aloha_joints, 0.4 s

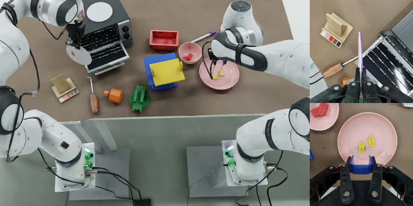R joints 19 -26 -3 -150 -2 124 18, 368 -288 133, 0 0 -100, 2 -100 0, 44. L joints -39 -25 19 -132 14 102 -91, 400 343 231, -6 14 -99, 93 -35 -11, 5. Camera -317 18 1165, 42 0 -91, -2 -100 -1
[-0.681, -0.443, 0.324, -2.297, 0.243, 1.779, -1.592, 0.05, 0.334, -0.461, -0.047, -2.624, -0.026, 2.172, 0.312, 0.50]

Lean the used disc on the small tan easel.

[-0.590, -0.369, 0.377, -2.251, 0.193, 1.651, -1.787, 0.00, 0.334, -0.461, -0.047, -2.624, -0.026, 2.172, 0.312, 0.50]
